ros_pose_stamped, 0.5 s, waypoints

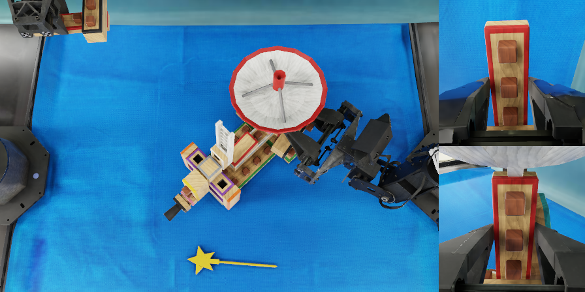R 83 -114 144, 59 81 -1, 81 -59 1, 31. L 220 285 234, 0 2 -100, 100 8 0, 31. Camera -174 -5 791, 30 2 -95, 2 -100 -2
right_pose: {position: {x: 0.0832, y: -0.1137, z: 0.1438}, orientation: {x: -0.632, y: -0.325, z: -0.628, w: 0.317}}
right_gripper: {position: 0.0311}
left_pose: {position: {x: 0.2204, y: 0.2848, z: 0.2341}, orientation: {x: -0.677, y: -0.736, z: -0.008, w: 0.007}}
left_gripper: {position: 0.0307}

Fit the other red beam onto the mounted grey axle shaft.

right_pose: {position: {x: 0.0831, y: -0.1137, z: 0.1438}, orientation: {x: -0.632, y: -0.325, z: -0.628, w: 0.317}}
right_gripper: {position: 0.0000}
left_pose: {position: {x: 0.1986, y: 0.2703, z: 0.3026}, orientation: {x: -0.700, y: -0.709, z: -0.061, w: -0.059}}
left_gripper: {position: 0.0000}
